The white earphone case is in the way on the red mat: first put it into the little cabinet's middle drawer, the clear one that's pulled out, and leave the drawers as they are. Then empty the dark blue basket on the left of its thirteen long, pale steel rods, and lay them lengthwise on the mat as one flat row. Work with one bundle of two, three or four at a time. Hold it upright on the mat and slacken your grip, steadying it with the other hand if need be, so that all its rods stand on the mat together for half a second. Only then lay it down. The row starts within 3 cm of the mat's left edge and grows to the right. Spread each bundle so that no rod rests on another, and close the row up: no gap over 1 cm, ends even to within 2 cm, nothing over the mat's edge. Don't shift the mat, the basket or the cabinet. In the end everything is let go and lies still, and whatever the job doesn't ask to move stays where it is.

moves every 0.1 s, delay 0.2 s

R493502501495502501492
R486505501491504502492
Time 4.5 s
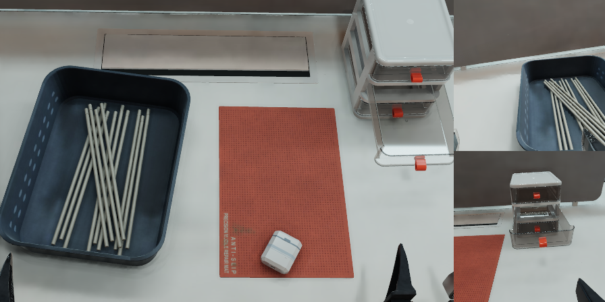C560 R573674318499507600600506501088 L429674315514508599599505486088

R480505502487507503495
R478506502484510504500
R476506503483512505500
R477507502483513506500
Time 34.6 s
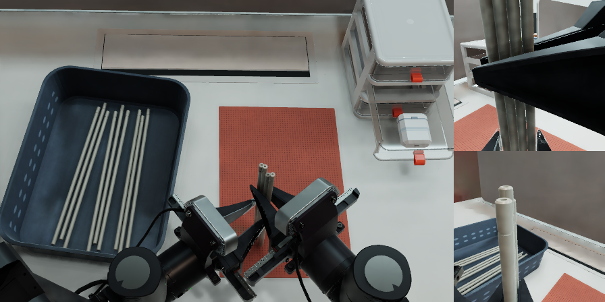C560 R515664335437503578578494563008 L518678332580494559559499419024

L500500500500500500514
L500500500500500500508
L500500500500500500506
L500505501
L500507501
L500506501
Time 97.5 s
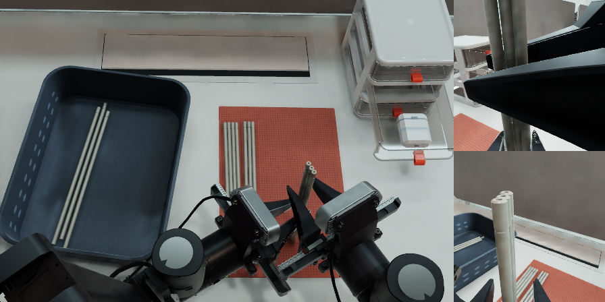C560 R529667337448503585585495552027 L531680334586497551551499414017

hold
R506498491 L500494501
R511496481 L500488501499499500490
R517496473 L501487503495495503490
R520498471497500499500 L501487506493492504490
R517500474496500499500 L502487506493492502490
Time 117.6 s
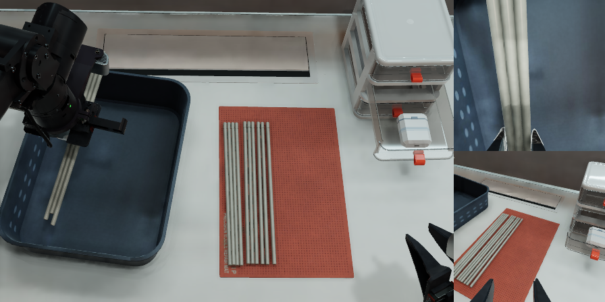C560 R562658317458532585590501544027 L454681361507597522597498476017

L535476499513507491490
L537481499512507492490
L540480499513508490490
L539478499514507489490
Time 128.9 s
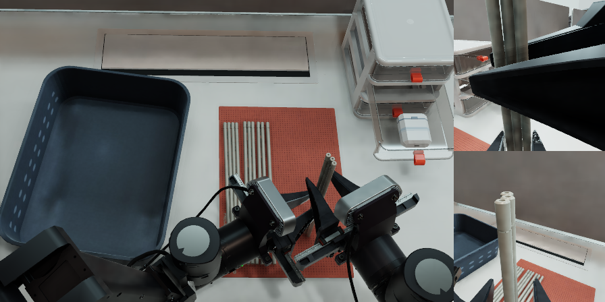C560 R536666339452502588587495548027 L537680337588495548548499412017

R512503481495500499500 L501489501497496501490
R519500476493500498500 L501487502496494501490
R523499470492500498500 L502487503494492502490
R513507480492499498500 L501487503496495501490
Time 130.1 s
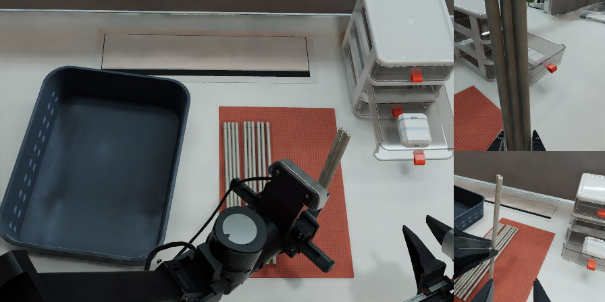C560 R562657319461528588591499541027 L538680341571523566569491428017

R497502499 L498491511490485504490
R498500499 L498493510489485504490
R498500500 L497497510489485505490
L496501510488484506490
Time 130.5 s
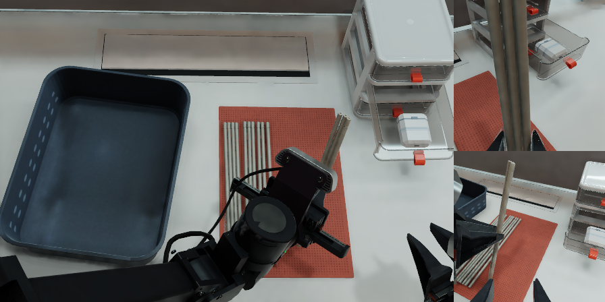C560 R562658317459532585590501543027 L538680343559536572580488441017

L494504509488484506490
L492503509488484506490
L491504508489484506490
L490504508489484506490
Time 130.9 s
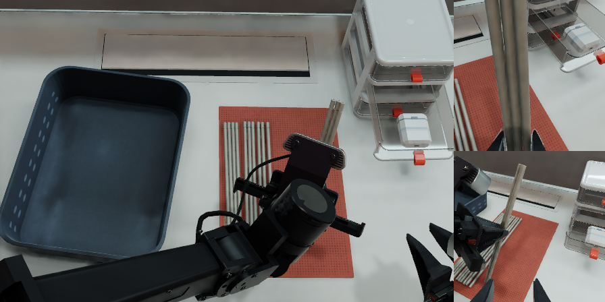C560 R562658317459533585590502543027 L537682347541553574590488458017

L489505507489484507490
L488505506489484507490
L489501505493488504490
L488500504495489504490
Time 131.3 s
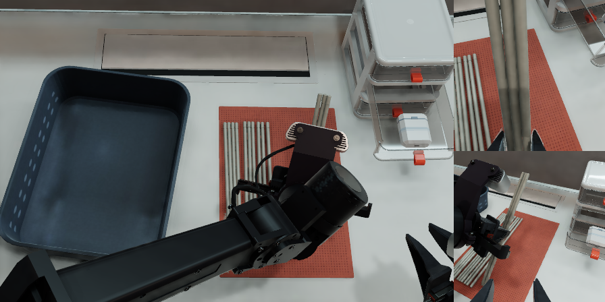C560 R562658317458533585590502543027 L535686349523567570597492476017

L490498505495490504490
L490498506495490504490
L490498504497492503490
L490498503498492503490
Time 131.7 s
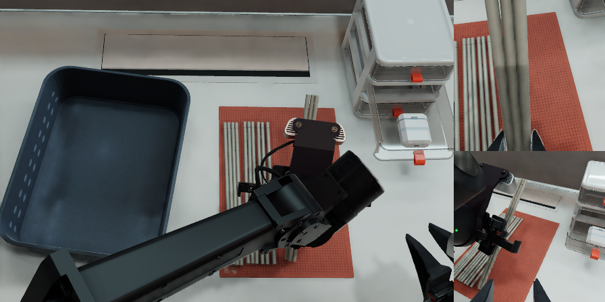C560 R562658317458533585590502543027 L533689350511575565599496488017

L491497504497492504490
L490498504497491504490
L489499502498493504490
L491497501500496503490
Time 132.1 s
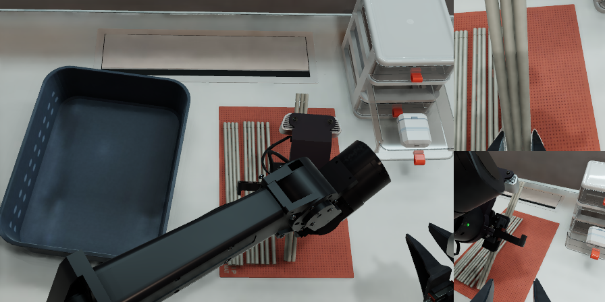C560 R562658317458533585590502543027 L532690351503579561600498496017

L494493503502497501490
L496490504503498500490
L497490504503498500490
L496491503502498500490
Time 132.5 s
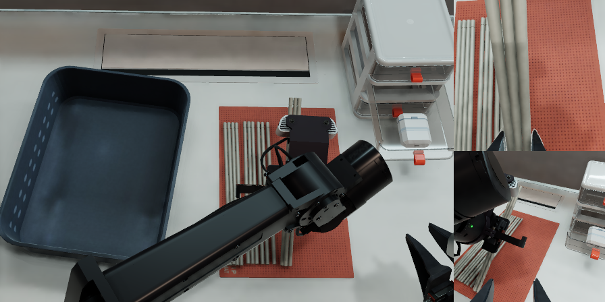C560 R562658317458533585590502543027 L530692350499581558600501500017

L497494503
L498497501
L499497501
hold
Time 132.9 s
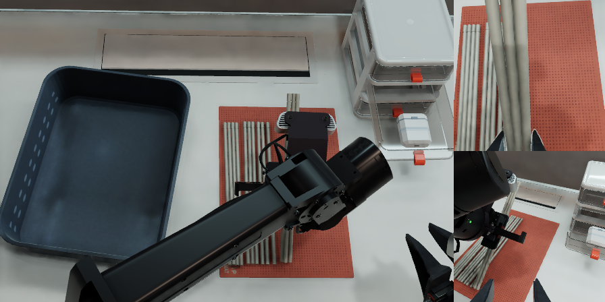C560 R562658317458533585590502543027 L530690351498581559600501501017

hold
hold
hold
hold
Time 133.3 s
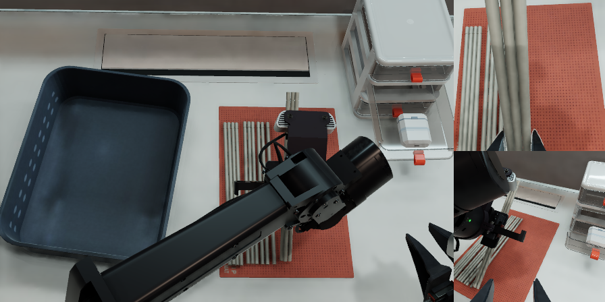C560 R562658317458532585590502543027 L529690351498580559600501501017

hold
L501503500
L501506500
L501510500
L501510500
L502508504
L502514508
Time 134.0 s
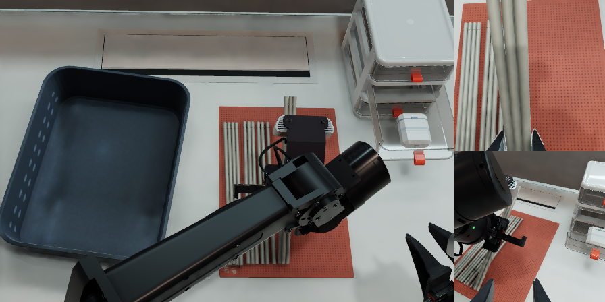C560 R562658317458532585590502543027 L529693351497580559600503502018

L502519510
L503523511
L504524509
L504522507
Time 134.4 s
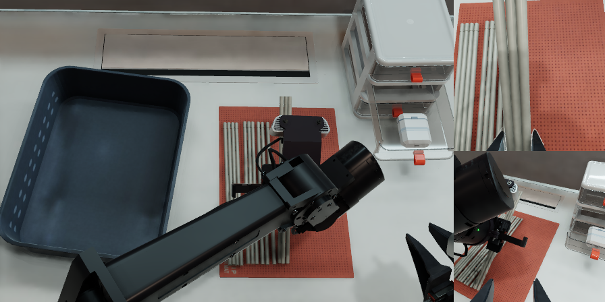C560 R562658317458532585590502543027 L529697354497580560600502503018

L504516504
L503513502
L503513502
L503512501
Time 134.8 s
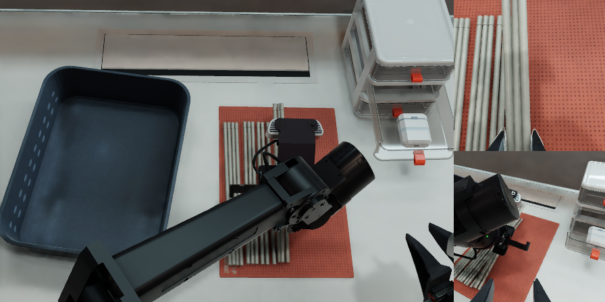C560 R562658317458532585590502543027 L528703357497580560600502503017

L503511501
L503512500
L502513500
L502513500
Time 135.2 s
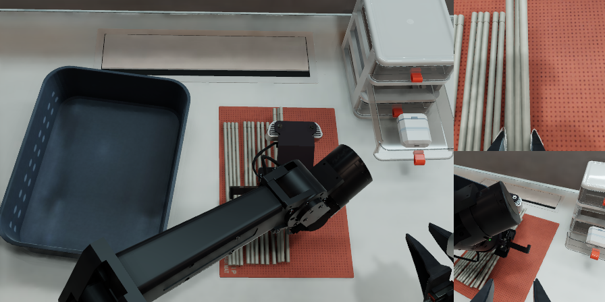C560 R562658317458532585590502543027 L529706357497580560600501503017

L502510499
L502507499
L502506498
L502505498
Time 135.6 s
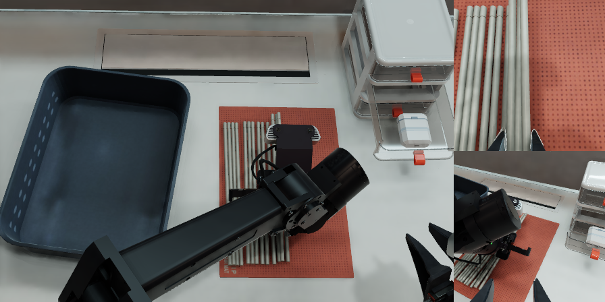C560 R562658317458532585590502543027 L528708358497580560600501503017

L502505498
L502504498
L502504499
L501503499
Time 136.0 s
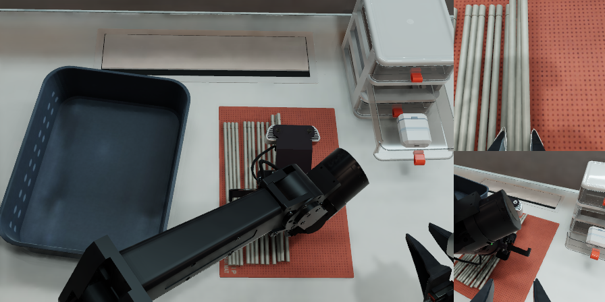C560 R562658317458532585590502543027 L529709358498580560600501503017

L501502499
hold
hold
L500500499500500501514
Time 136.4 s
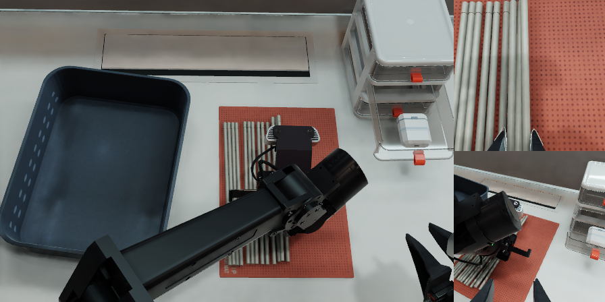C560 R562658317458532585590502543027 L529710358498580560600501502017

hold
hold
L498501500500500501492
L498501500500499500491
L499501501500499500494
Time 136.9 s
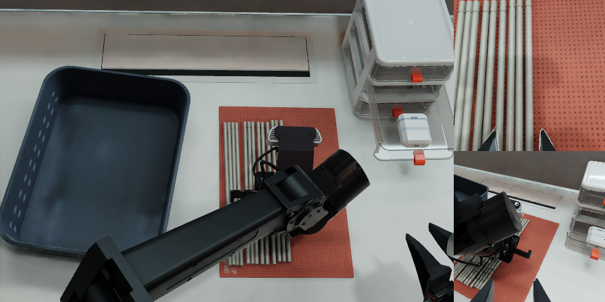C560 R562658317458532585590502543027 L529710357498580560600501502027

hold
hold
hold
hold
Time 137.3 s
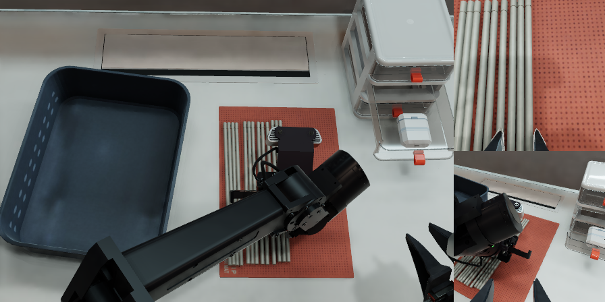C560 R562658317458532585590502543027 L529710357497580560600502502021

hold
L500489494
L500478488
L495464483500500500529
L492454480501501499529
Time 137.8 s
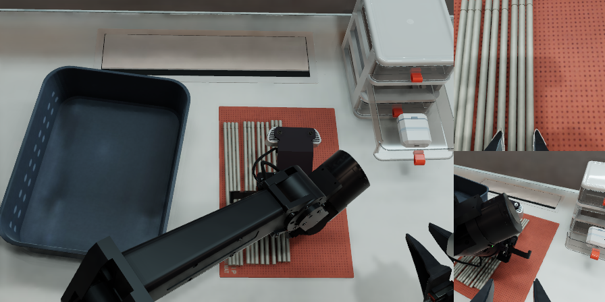C560 R562658317458532585590502543027 L529709356497581559600502503020

L482449479501500499518
L474450480
L466456478501502501500
L462462475501505501500
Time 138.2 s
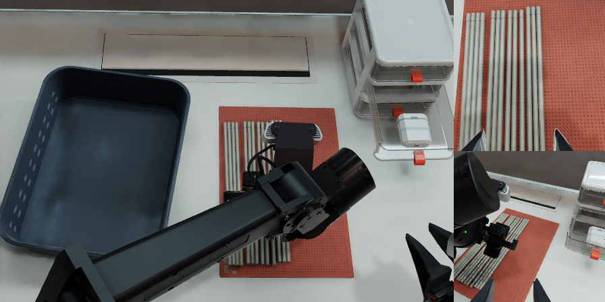C560 R562658317458532585590502543027 L525693349498581559600501502048

L465472477501508500500
L470480479500509499500
L473487481499509499500
L472489481499509499500
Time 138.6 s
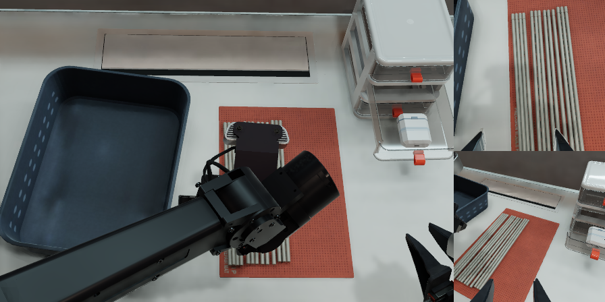C560 R562658317458532585590502543027 L511681339501581558600502496048

L471489482500510499500
L472489482500510499500
L472489482500510499500
L473490482500509500500
